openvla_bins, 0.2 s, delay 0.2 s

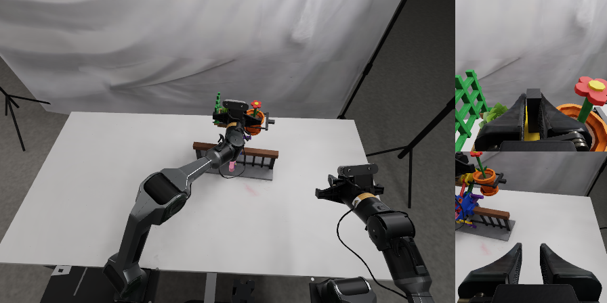R 296 75 691, -6 -33 94, 100 -7 4, 22. L 42 -159 911, 12 -67 73, 99 12 -5, 14. Camera 910, 0 -57 -82

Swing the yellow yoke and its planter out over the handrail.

128 128 128 128 128 128 57 128 128 128 128 128 128 0
